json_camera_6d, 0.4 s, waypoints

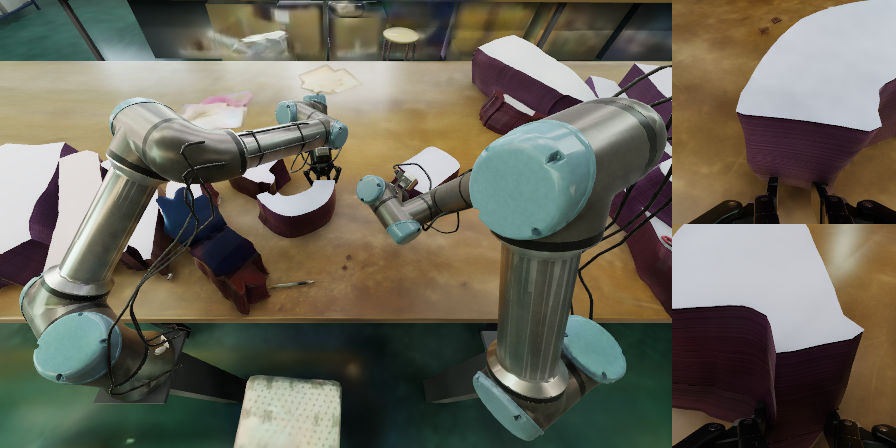R 259 -61 954, 56 10 82, 58 65 -48, 48. L -41 -112 990, 9 94 33, -99 12 -8, 31. Camera 762, 0 -58 -81
{"right": {"position": [0.259, -0.061, 0.954], "rotation": [0.584, -0.749, -0.313, 0.584, 0.655, -0.479], "gripper": 0.048}, "left": {"position": [-0.041, -0.112, 0.990], "rotation": [0.121, 0.323, -0.939, -0.989, 0.123, -0.085], "gripper": 0.031}}

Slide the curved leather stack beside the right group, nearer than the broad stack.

{"right": {"position": [0.263, -0.062, 0.956], "rotation": [0.587, -0.745, -0.316, 0.579, 0.659, -0.480], "gripper": 0.008}, "left": {"position": [-0.041, -0.111, 0.987], "rotation": [0.109, 0.324, -0.940, -0.991, 0.111, -0.077], "gripper": 0.031}}
